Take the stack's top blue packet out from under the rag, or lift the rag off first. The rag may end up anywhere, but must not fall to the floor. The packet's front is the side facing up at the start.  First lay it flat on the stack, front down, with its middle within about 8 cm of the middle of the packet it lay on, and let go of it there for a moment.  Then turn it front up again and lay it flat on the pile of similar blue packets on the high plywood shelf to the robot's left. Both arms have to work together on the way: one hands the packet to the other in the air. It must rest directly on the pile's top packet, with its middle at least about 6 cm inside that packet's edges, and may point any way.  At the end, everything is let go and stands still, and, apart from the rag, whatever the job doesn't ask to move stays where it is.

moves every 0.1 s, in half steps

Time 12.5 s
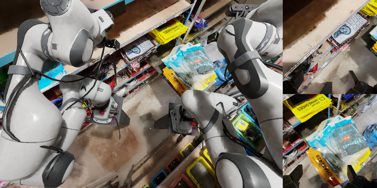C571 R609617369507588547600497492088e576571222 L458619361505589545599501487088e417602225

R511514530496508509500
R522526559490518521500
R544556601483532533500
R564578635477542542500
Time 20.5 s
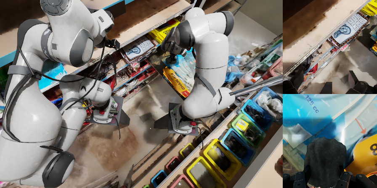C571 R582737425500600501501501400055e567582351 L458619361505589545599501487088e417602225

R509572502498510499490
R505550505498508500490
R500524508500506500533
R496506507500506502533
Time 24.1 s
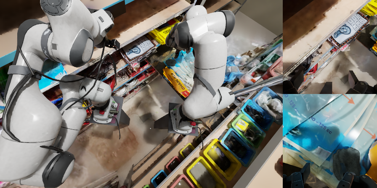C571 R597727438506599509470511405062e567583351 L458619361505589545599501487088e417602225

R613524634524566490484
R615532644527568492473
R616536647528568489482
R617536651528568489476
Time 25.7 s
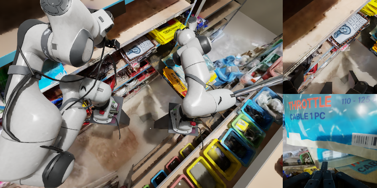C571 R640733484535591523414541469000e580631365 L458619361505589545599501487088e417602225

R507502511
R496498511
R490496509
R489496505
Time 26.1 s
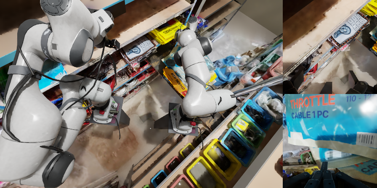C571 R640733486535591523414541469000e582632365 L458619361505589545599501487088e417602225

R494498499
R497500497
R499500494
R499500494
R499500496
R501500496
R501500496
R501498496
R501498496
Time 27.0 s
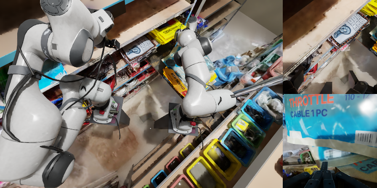C571 R640733486535591523414541468000e582632365 L458619361505589545599501487088e417602225

R500498498
R500496498
R498496499
R498496499
R498504500
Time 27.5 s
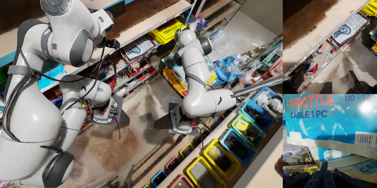C571 R640734485535591523414541469000e582632365 L458619361505589545599501487088e417602225

R499514502
R499528502
R499538504
R503542505
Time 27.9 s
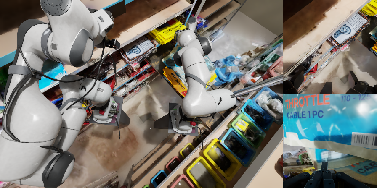C571 R639736484534591522414540468000e582633365 L458619361505589545599501487088e417602225

R504542509
R506532515
R504522518
R504514518
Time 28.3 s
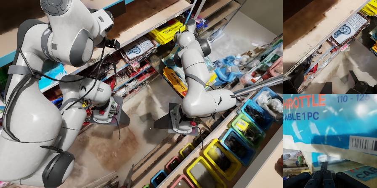C571 R639739484535591521414540468000e582635364 L458619361505589545599501487088e417602225

R504512518
R508512506501498498500
R511516495497500497500
R514516482491502496500
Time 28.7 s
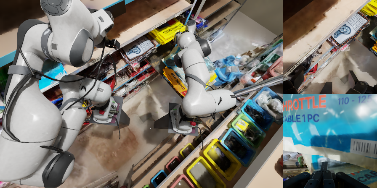C571 R640740482535591520414540468000e583636364 L458619361505589545599501487088e417602225

R514510472486506493500e508504500
R516504461484508491500
R519502448480510492500
R518502438485506497500
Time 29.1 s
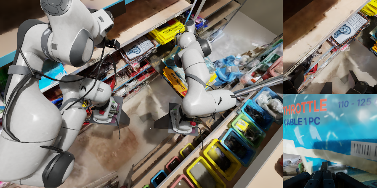C571 R643741478539591514415542468000e583635364 L458619361505589545599501487088e417602225

R521500430489504498500
R523500421492502500500
R518500418494500499500
R511500424
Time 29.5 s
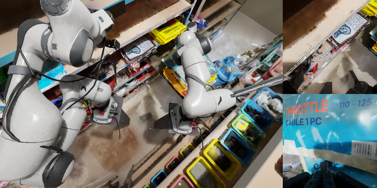C571 R648741470542590510415543470000e579630365 L458619361505589545599501487088e417602225

R505500431
R498494449495498505500
R493490463497498505500
R490456474499498506500
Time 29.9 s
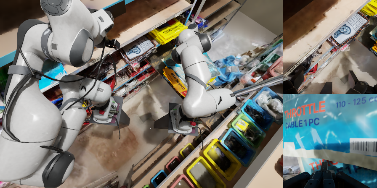C571 R649741464542590508415543469000e576624364 L458619361505589545599501487088e417602225

R489422480502498508500
R489408460510506518514
R489402435521514528510
R492416395530524542520
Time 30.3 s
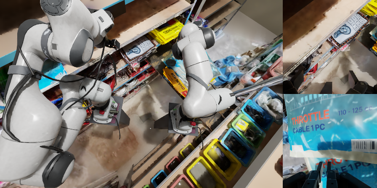C571 R650731460537592512411539476013e576613363 L458619361505589545599501487088e417602225

R488432361539530553511e572292446
R488440341542534558523e621286427
R488436332545534561514
R492426340544534557526
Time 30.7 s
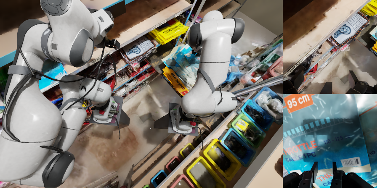C571 R650728440514596526401514500035e590590356 L458619361505589545599501487088e417602225

R495426380534524539517
R502428385533524535513
R499448416521516522506
R498464402525526529512
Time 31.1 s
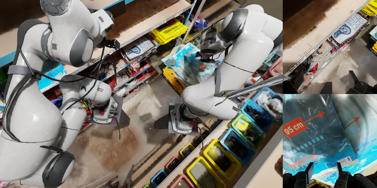C571 R650719426499591541401493513050e612574342 L458619361505589545599501487088e417602225

R504474384527534535512
R507480371530546542508
R514478367531550546500e540444408
R516480375531556544495e524450418
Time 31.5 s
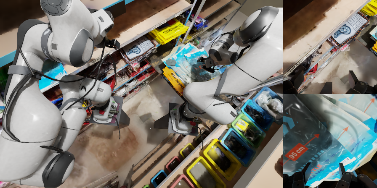C571 R650718409490584554410469531059e622568330 L458619361505589545599501487088e417602225

R512482382526560543500
R507486388524564544500
R505490390523564544500
R510492391523566544500
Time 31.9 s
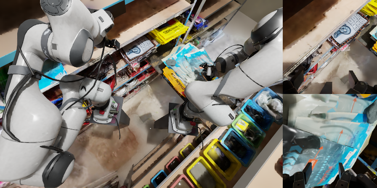C571 R651718393489574566432446550057e626564321 L458619361505589545599501487088e417602225

R513492390521570546500
R517492389521572546493
R520492391521572546493
R522492390521572546493
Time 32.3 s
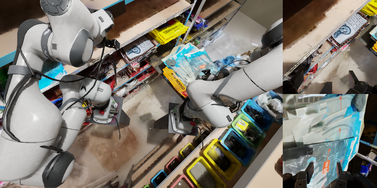C571 R651719378494565576466427560050e630563313 L458619361505589545599501487088e417602225

R522492390519572547500
R523494404515564540500
R523494421514554532500
R519494450509538521500
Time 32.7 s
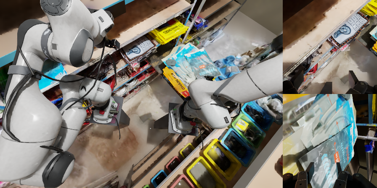C571 R652719364503559581498419559048e634563306 L458619361505589545599501487088e417602225

R518494473505526511500
R518496488501516504500
R517498494500512500500
R517498494500510500500
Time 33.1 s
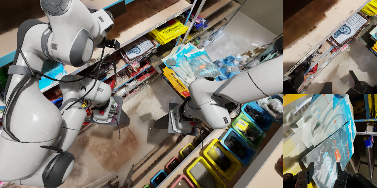C571 R652719363505557582504418557048e635563304 L458619361505589545599501487088e417602225

R517498494500510500500
R515498492500508498500
R511498493
R505498495
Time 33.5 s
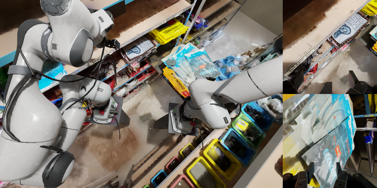C571 R654718362508557582506418557048e635563304 L458619361505589545599501487088e417602225

R500498498
hold
hold
hold
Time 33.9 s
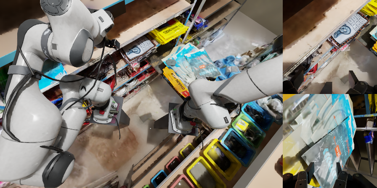C571 R654718362508557581506418557048e635563304 L458619361505589545599501487088e417602225

hold
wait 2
R501524498512500499500
R503544497524500498500
R504580491542500496500
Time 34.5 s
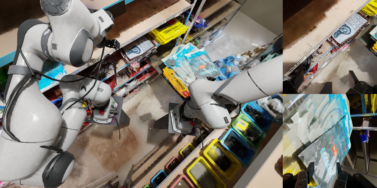C571 R655718363510551585505414551048e638566304 L458619361505589545599501487088e417602225

R505614485552498496500
R506632482549498499500
R503642485541498501500
R495622497527496502500
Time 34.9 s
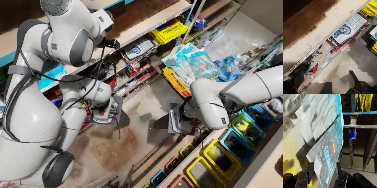C571 R656730359514532594503405532048e656587300 L458619361505589545599501487088e417602225

R492594508517492502500
R492558528511492502500
R497528542509490502500
R499512558507492503500
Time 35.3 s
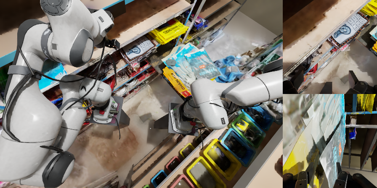C571 R657738361513528595502404528048e662600300 L458619361505589545599501487088e417602225

R497508568505492503500
R497512575503494503500
R497518577499496506500
R499522568499496506500
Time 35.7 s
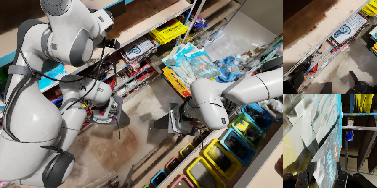C571 R657737370512525596500403525048e661600303 L458619361505589545599501487088e417602225

R499522560497498507500
R500516537504498507485
R499510521510498508485
R498504509518500506474
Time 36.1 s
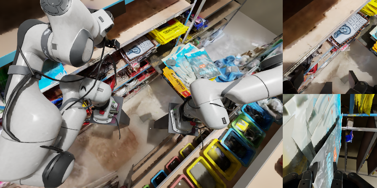C571 R657737375511524596499403524034e660601305 L458619361505589545599501487088e417602225

R497498503524500507484
R496494499528498506470
R495492495530496503480
R495480495525496502485
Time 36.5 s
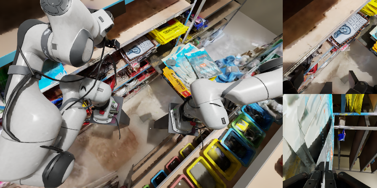C571 R658733375512513598500401513005e662604303 L458619361505589545599501487088e417602225

R493470497521496501495
R493470497515496503500
R492464502513494501500
R488470503509494502500
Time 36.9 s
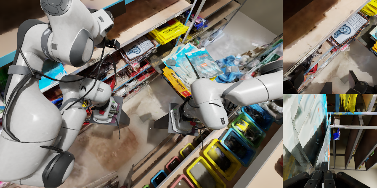C571 R658731375513508599500400509002e663605301 L458619361505589545599501487088e417602225

R488476503507494503498
R486478501507494503498
R486482501507494503498
R486484501507494503498
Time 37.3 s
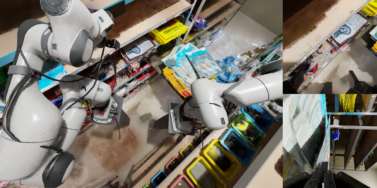C571 R658730375512508599499400508002e663605301 L458619361505589545599501487088e417602225

R488484501507496503498
R492486502505496503498
R496490501
R499494502
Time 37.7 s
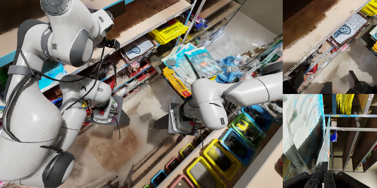C571 R657728375510506599499400506002e663605299 L458619361505589545599501487088e417602225

hold
hold
hold
hold
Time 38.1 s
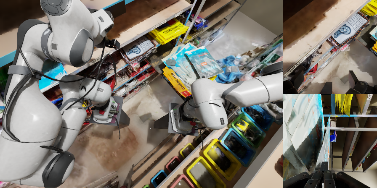C571 R657727375510505599500400505002e663605299 L458619361505589545599501487088e417602225

hold
R500504500
R500504500
R500504500
R500504500
R500478502498498482498
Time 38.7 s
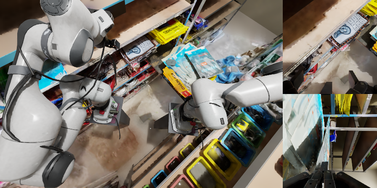C571 R657727375510505599500400505002e663604299 L458619361505589545599501487088e417602225

R503450503498496464498
R505412505496492437498
R504380507495488417498
R502364508494486405498
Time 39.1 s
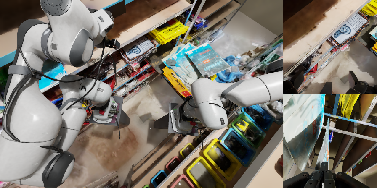C571 R659717376508504600472404506002e660595299 L458619361505589545599501487088e417602225

R500358508495486400498
R499368504495488399498
R499378502497488398498
R498396500499490398498
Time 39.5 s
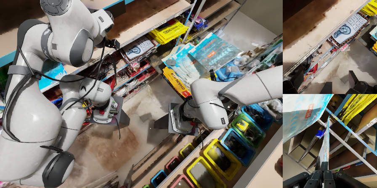C571 R660698378503502600430429504002e651578299 L458619361505589545599501487088e417602225

R500410500499490398498
R502428501501490397498
R503442503503490399498
R505462503503492399498
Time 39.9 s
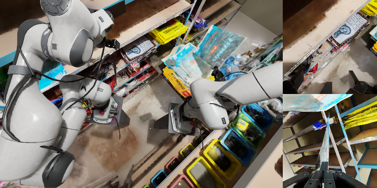C571 R661687379499501600404471499002e643569299 L458619361505589545599501487088e417602225

R505478505505492398498
R507498504505492398498
R510514506505490398498
R514534509506490400498
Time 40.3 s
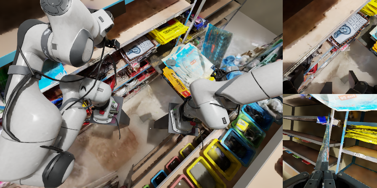C571 R661686379495502600402521495002e642568300 L458619361505589545599501487088e417602225

R517552510507488400498
R517578512507488400498
R517600512507488400498
R517620512509488399498
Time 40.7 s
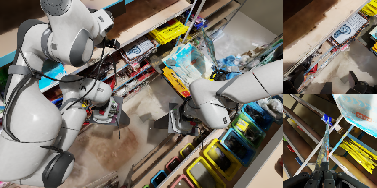C571 R663693380491504600425565491002e646573303 L458619361505589545599501487088e417602225

R517632512510486401498
R517644512512486401498
R518652514514484402498
R515646513514484410498
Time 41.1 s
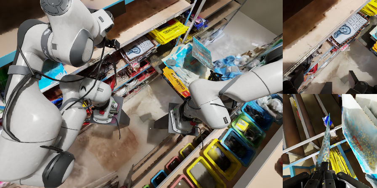C571 R664710381487506599464593490002e654587307 L458619361505589545599501487088e417602225

R513638511514486419498
R509620510514488435498
R508606508511490450498
R506588507509492467498
